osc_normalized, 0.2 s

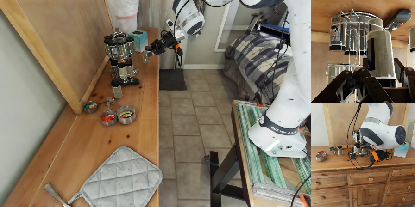R 638 -307 147, 78 42 -46, -48 88 -2, 43. Camera 392 511 545, 18 -70 -69, -97 -24 -1

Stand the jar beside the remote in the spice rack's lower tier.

[0.020, -0.060, -0.003, 0.001, -0.007, -0.016, 0.93]
